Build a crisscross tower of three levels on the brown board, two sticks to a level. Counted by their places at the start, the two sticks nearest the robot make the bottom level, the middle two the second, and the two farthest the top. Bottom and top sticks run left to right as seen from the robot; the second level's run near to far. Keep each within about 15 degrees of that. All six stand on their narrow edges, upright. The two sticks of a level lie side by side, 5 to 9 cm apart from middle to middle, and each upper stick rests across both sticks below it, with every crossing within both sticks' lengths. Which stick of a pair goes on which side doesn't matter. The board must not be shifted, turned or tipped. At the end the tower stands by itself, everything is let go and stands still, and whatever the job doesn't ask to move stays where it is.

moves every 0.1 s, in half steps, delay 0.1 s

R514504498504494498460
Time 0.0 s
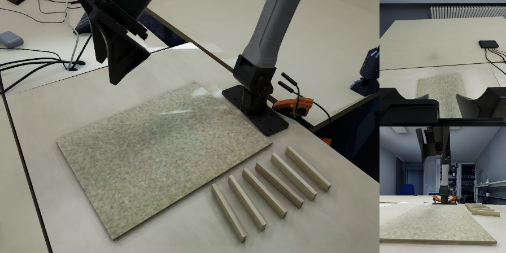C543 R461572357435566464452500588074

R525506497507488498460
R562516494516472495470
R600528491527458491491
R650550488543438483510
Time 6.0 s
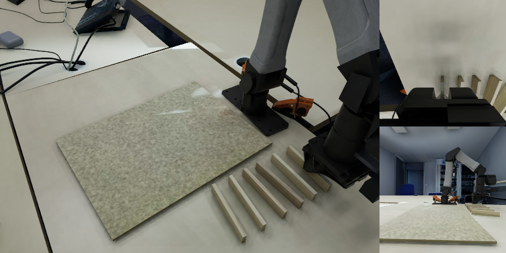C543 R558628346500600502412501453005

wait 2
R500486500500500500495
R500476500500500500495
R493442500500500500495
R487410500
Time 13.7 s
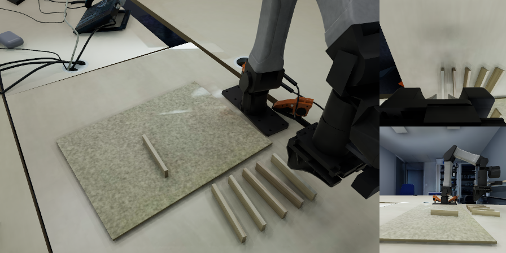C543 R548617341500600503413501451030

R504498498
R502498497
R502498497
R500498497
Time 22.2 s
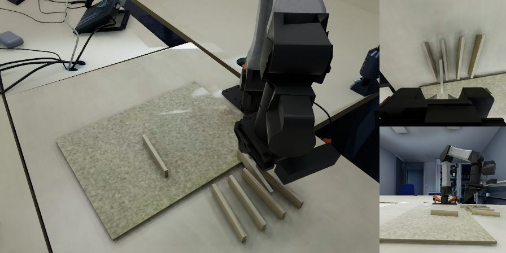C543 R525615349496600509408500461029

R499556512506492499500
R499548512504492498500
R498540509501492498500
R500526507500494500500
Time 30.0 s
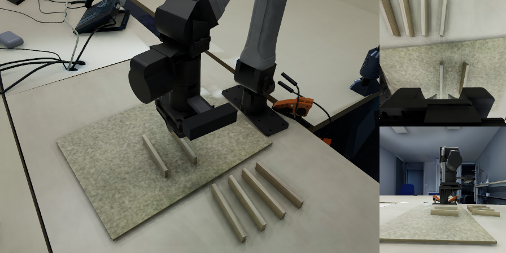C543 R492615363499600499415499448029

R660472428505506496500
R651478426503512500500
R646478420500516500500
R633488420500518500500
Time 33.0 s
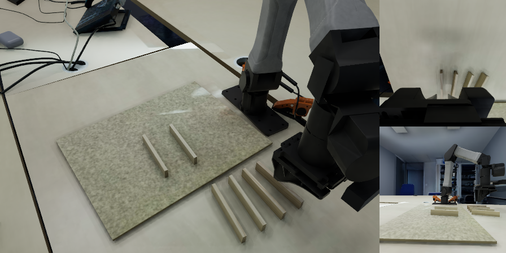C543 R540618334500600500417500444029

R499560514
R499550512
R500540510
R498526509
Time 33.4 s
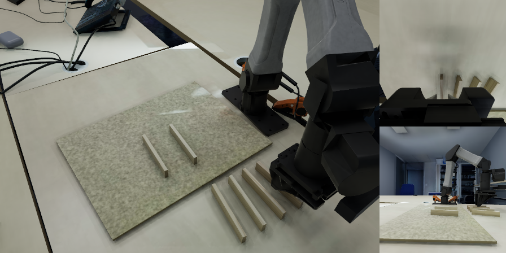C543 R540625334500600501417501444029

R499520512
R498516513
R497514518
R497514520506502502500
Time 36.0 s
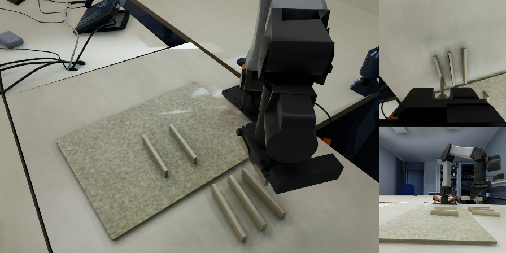C543 R524612341501600500401501483006

R384478573503612500495
R381482571500614500495
R376482567499614502495
R375488559499604502495
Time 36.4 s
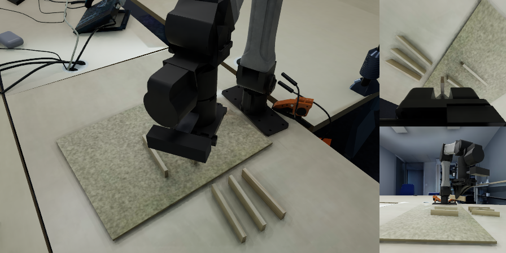C543 R502611354502600501410501544006

R377496550499594502495
R401512538499572502495
R422524526499556504495
R451526508498534506495
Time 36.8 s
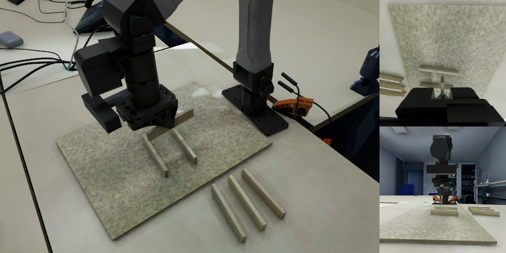C543 R485613365505600502442501581006

R465522493497520508495
R474512491496512509495
R480506493497508508495
R487504498499506504495
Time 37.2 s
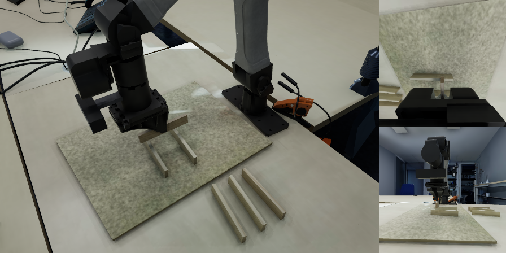C543 R481617365504600501449501586006

R488502499499506504495
R490502500
R492502501
R493500502
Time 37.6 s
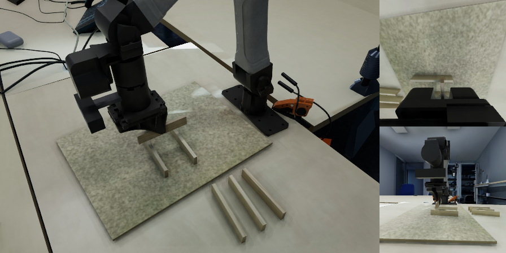C543 R481617365503600500450501587006

R495500504
R495500504
R498500503
hold
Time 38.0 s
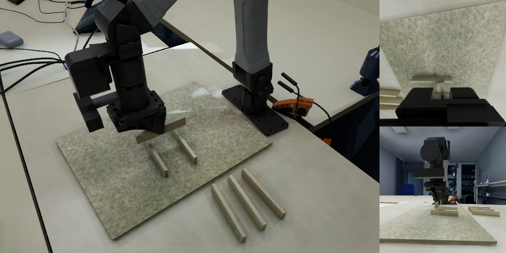C543 R480617365502600500452501588006

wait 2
R499504502
R499508502
R499512502
R502514501
R500512500
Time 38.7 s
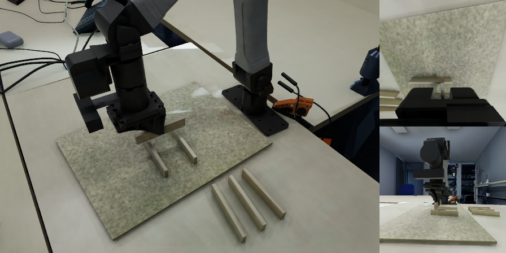C543 R480618365502600500452501588006

R500510500
R498506499
hold
hold
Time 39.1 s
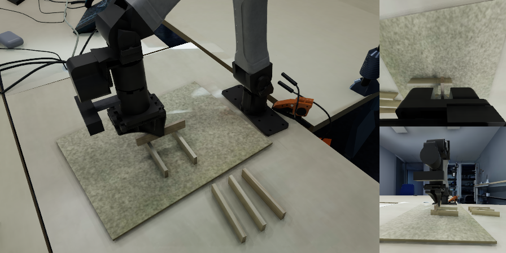C543 R480619365502600500452500588006

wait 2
R502502501501500498525
R502500501501500498525
R502500501501500498522
hold
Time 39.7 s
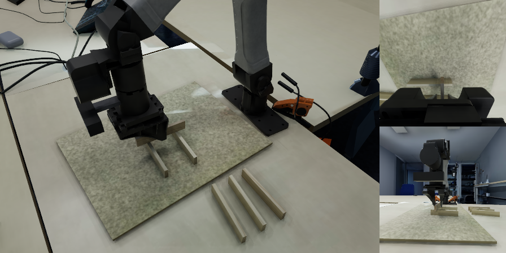C543 R480620365502600501452500588030

hold
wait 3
R500486500
R500472500
R506440495498494499500
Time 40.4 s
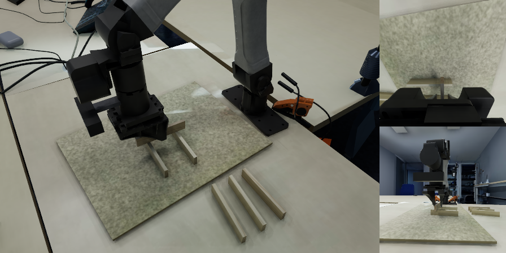C543 R480620365502600501452500588029

R511408488499488502500
R555408461499456502500
R601418436496428502500
R636440423497400500500
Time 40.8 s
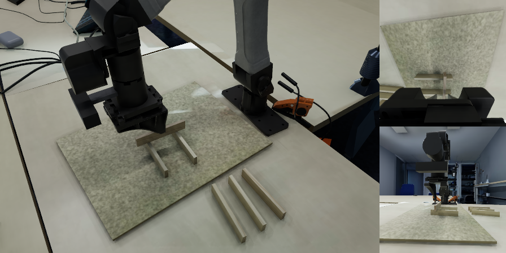C543 R482611362501600501445500583029

R640460425498390499500
R630480441501388496500
R618490447501386496500
R615490444500386497500
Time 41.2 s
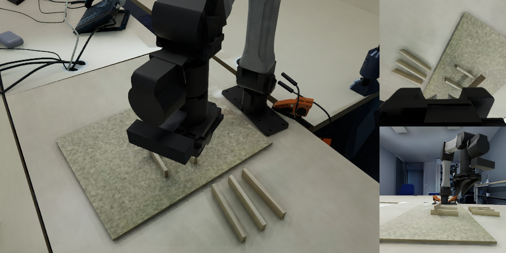C543 R504607346500600502408500540029

R615490441497384498500
R609504439497392498500
R601520436498400496500
R571540446500422497500
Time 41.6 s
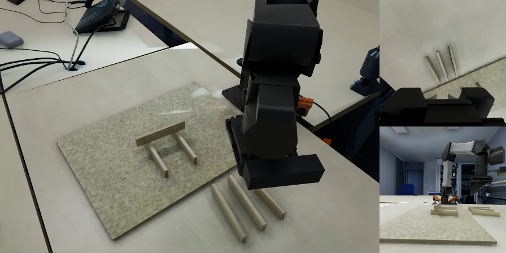C543 R524607337500600504401500483029

R547552451495438496500
R523542460490460497500
R509536474490472497500
R505524481492482497500
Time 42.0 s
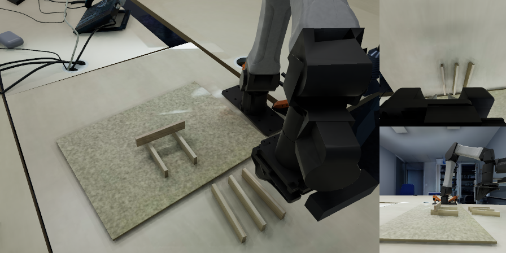C543 R531614333499600506410502457029

R508514483492484497500
R506506485492488497500
R508504489494488498500
R509504492495490496500
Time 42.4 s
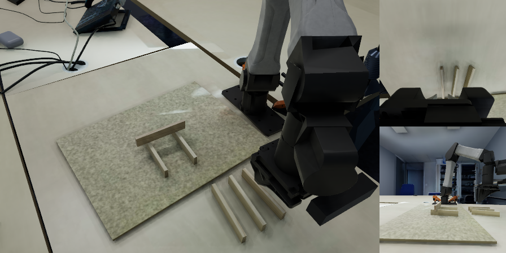C543 R531616332499600504411501454029

R509502492497490498500
R508502493497492498500
R506500495497494498500
R504500498
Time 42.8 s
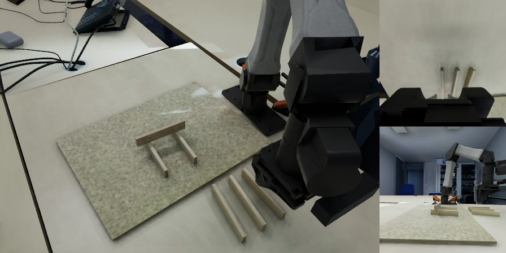C543 R531617331499600503413501451029

hold
hold
hold
hold
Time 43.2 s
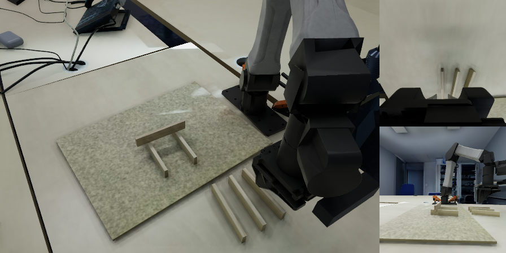C543 R531617331499600503413501450029

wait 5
R500504500
R500510500
R500524500
R500534497
R499544494
R499548492
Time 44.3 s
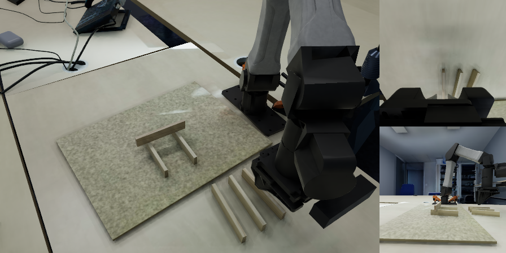C543 R531620332500600503413501450029

R500544490
R500540490
R499532492
R499524494
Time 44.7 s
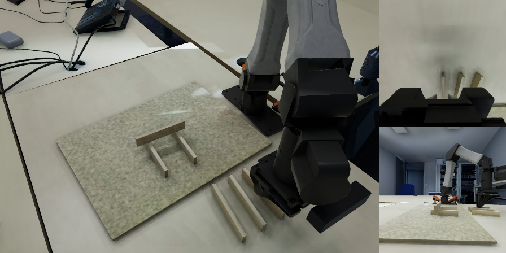C543 R531625331500600500413500450029

R498520499
R499518502
R500518503507500500500
R499518504507500500500
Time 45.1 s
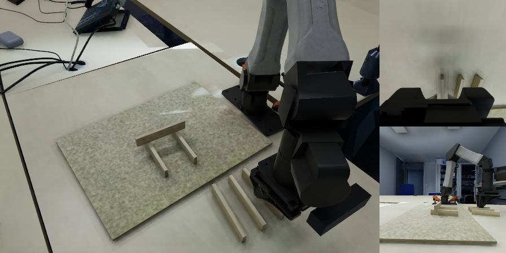C543 R531625330500600499413499450029

R500514503
R500506500
hold
hold
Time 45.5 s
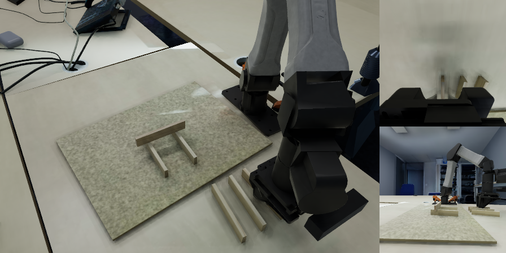C543 R531627331500600502413501450029

hold
R498500499500500500478
R498500499500500500478
R500498497500500500490
R498498499500500500506
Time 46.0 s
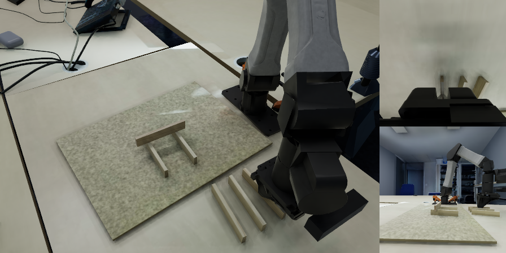C543 R532628331500600502414501450004

R498498499
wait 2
R498488499500500500495
R498476499500500500495
R497444500500508500495
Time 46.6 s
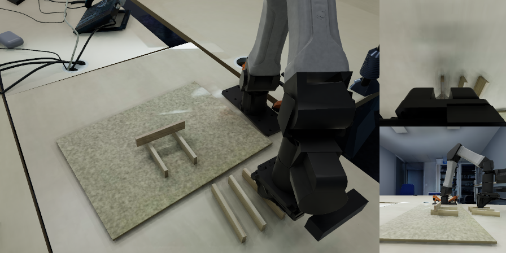C543 R532628331500600502414501450006

R496412502500514500495
R465394519500546500495
R436388542500576500495
R410408562502600501495
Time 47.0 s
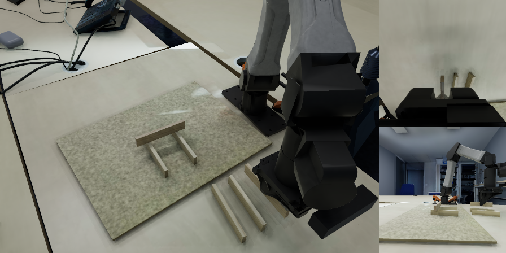C543 R529619328500600500409501458006

R406434571503610500495
R416458572506612499495
R419470564504612498495
R419474557502614501495
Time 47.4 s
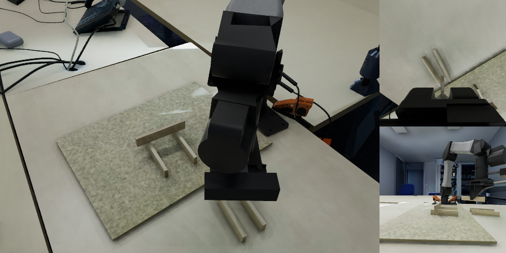C543 R512612337502600502401501511006

R417476550499614502495
R414486548498610503495
R412496546500606503495
R432516536502586501495
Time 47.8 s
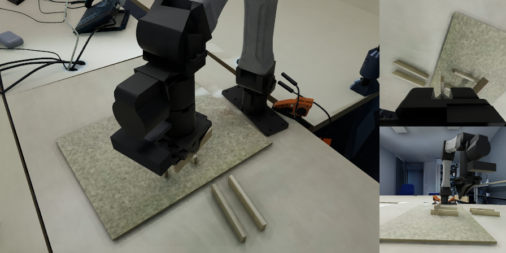C543 R496611346502600501423501564006

R449532524502568501495
R474534508500542503495
R488532499499528502495
R499522502500516500495
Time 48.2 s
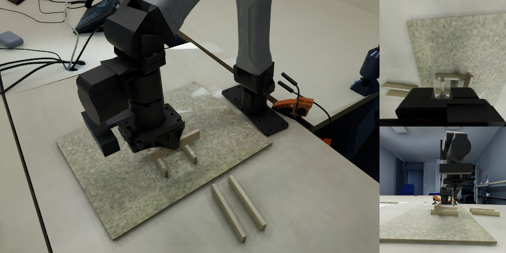C543 R489614351502600501446501584006

R500514503502512501495
R499508504502510501495
R500506507502510501495
R502506507502508501495
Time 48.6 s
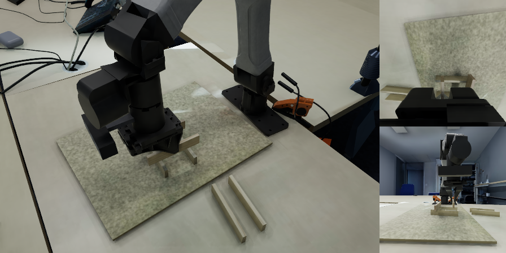C543 R488616350502600500449501586006

R502506507503508500495
R502504507503506500495
R499500504
R499500504
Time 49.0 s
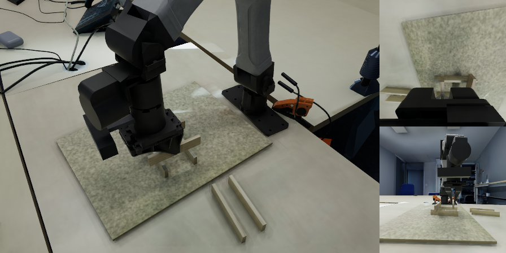C543 R489617350502600500451501587006

R499500504
R499500504
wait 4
R499504502
R500508500
R500512500
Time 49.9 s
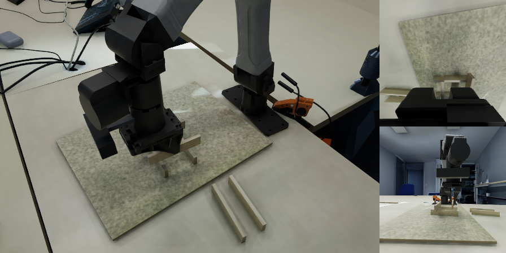C543 R489617351502600501452500588006

R498512499
R497512498
R495510496
R497508498
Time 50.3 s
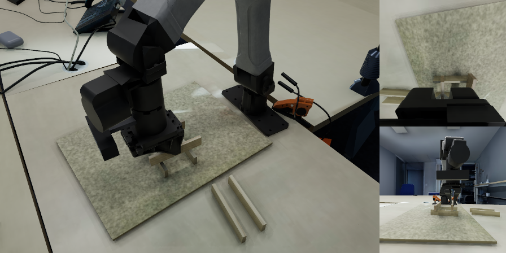C543 R489618351502600501452500588006

R497506498
R497506498
R497504498
R497504498
R498504499
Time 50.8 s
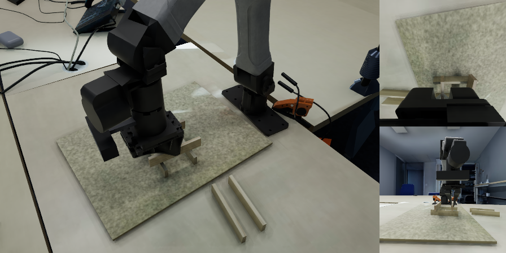C543 R489619351502600501452500588006

hold
hold
hold
hold
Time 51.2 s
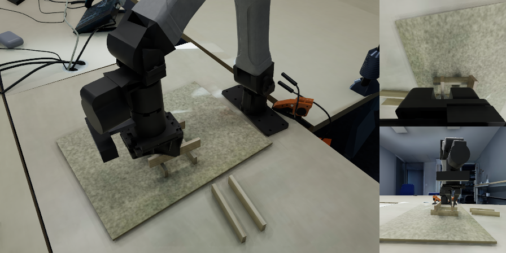C543 R489619351502600501452500588006

R500500500500500500525
R500500500500500500525
R500500500500500500522
hold
hold
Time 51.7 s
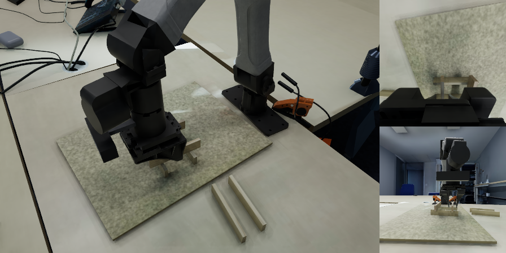C543 R489619351502600501452500588030

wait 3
R500486500
R500474500
R509440494500490500500
R517406488498482499500
R548404463497448500500
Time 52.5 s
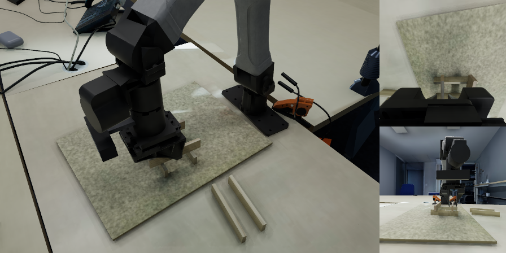C543 R488617350502600501451500587029

R587418445497414500500
R610442441498390499500
R609454445501382498500
R591464449498384499500
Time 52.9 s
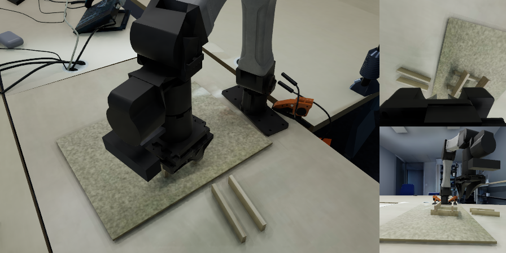C543 R500610340502600502420500560029

R581468446496384499500
R581486443496382499500
R582504442497382498500
R565528454498400499500
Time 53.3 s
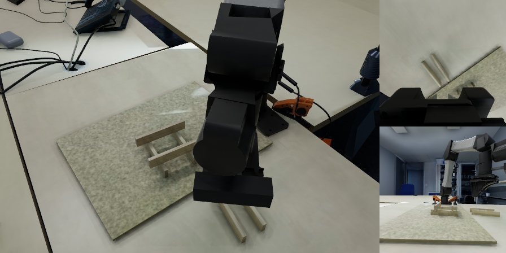C543 R515608331501600502400501505029

R546546459498418499500
R522544471496444499500
R508540483497462498500
R502522487496478499500
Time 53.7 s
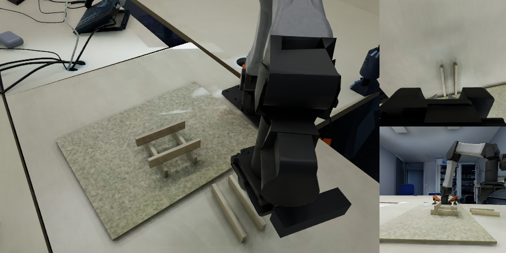C543 R523615327501600504406502467029

R504508485496486499500
R506502489496490499500
R506500492497492498500
R508500493498492499500
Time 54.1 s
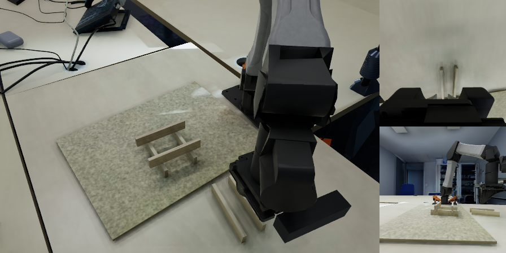C543 R522617326500600503407501462029

R508500496498494499500
R508500496
R507500498
R506500499
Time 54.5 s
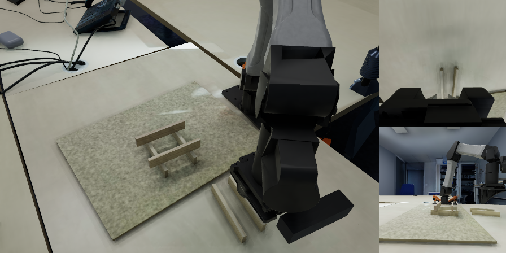C543 R522617326500600502408501460029

hold
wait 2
R502506501
R500512500
R500526500
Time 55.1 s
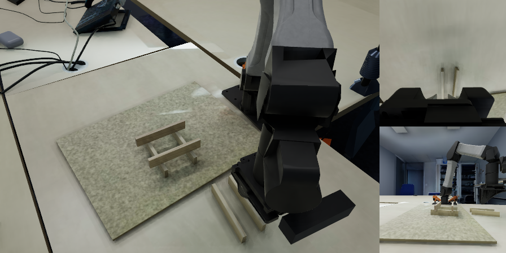C543 R523617326500600502409501460029

R498536499
R498546499
R498550496
R499540492
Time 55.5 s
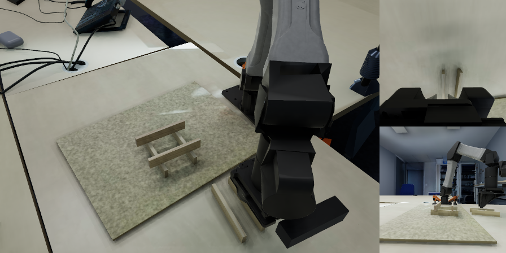C543 R523623327500600503409502460029

R498532489
R497518488
R497510490
R499504494
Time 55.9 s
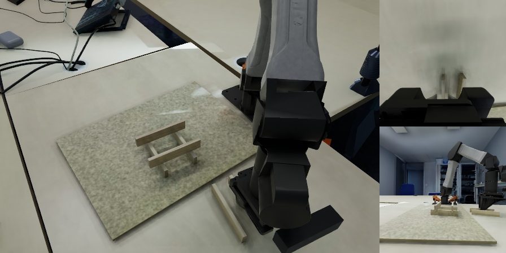C543 R523627326500600502409501459029

R500504497
hold
hold
hold
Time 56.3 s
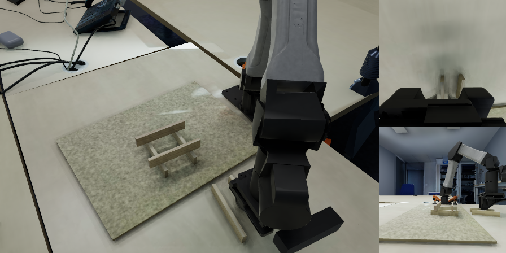C543 R523627326500600502409501459029

hold
hold
hold
R500500500500498500478
R500500500500498500478
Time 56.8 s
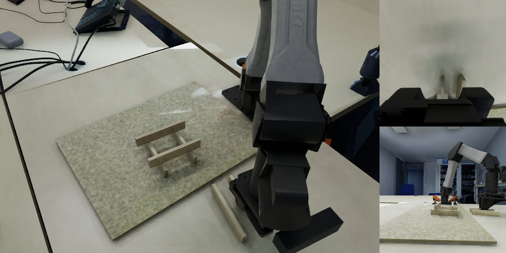C543 R523628326500600502409501459023

R500500500500498500490
hold
hold
hold
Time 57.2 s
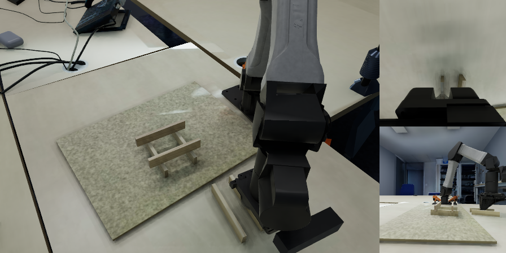C543 R523628326500600502409501459006

R498486499500500500495
R498474499500500500495
R497436500500498500495
R496398502
R463366519
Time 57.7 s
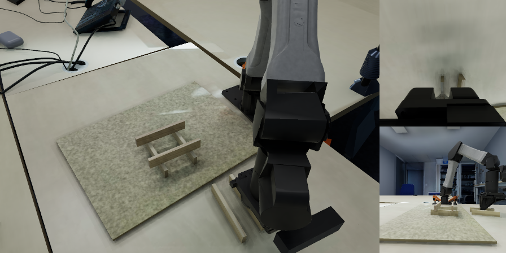C543 R523626326500600503409502459006

R433346545497496500495
R392372579500494500495
R366408604503492500495
R357448615506488499495
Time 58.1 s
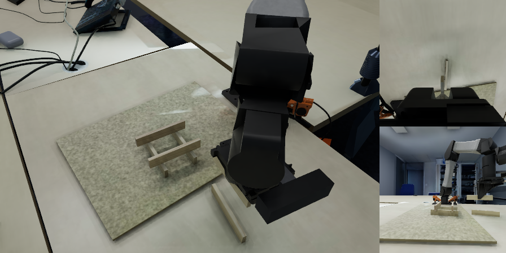C543 R511609329500600499409499459006

R360470612507484498495
R375484601504480498495
R388492591501478498495
R418508568501480498495
